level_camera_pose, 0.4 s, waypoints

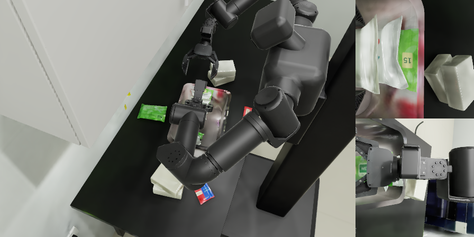R 84 922 893, -21 49 -85, -97 -2 24, 107. L 113 1073 886, 19 67 72, 97 0 -25, 82. Camera 1167, 1 80 60, 100 -1 0
R521730473479549415403498524107 L528768472519567572597500475082

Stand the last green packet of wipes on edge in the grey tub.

R510735474489567427404472489108 L522754452526577559594492468082
